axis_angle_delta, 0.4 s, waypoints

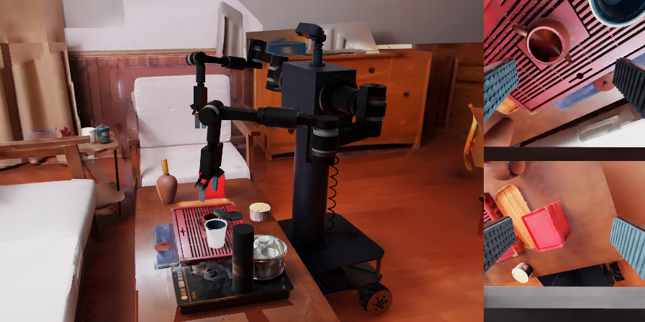R 397 -412 303, 10 26 -96, -54 -79 -27, 84. L 533 183 218, 6 -15 -99, 71 70 -6, 83. Camera 945 1679 919, -32 -88 -34, -94 34 0

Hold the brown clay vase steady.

right position: 6.4 1.6 -8.1; rotation: 0.52 0.19 -0.83 33.2
left position: 0.2 -10.9 3.2; rotation: -0.79 -0.45 -0.41 18.5; gripper: 8.4
